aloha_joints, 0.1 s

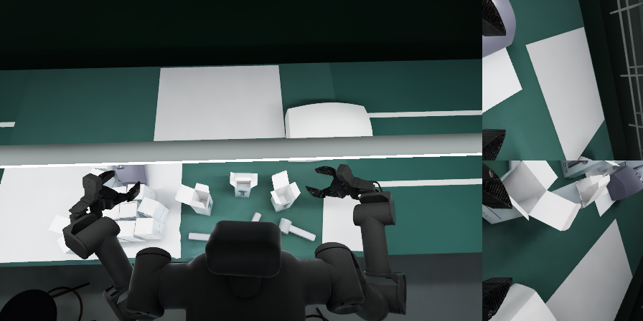R joints 19 -35 -19 -113 -4 25 68, 379 -302 230, 41 66 -63, 84 -55 -2, 84. L joints 12 16 44 -132 -15 53 -79, 377 433 336, 75 -33 -57, -41 -91 -1, 105. Camera 31 6 1362, 36 -1 -93, -3 -100 0
[0.213, 0.279, 0.760, -2.301, -0.269, 0.918, -1.371, 1.00, 0.326, -0.612, -0.334, -1.970, -0.076, 0.433, 1.192, 0.80]

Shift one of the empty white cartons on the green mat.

[0.213, 0.279, 0.760, -2.301, -0.269, 0.918, -1.371, 1.00, 0.073, -0.710, -0.071, -1.587, -0.040, 0.065, 1.359, 0.79]
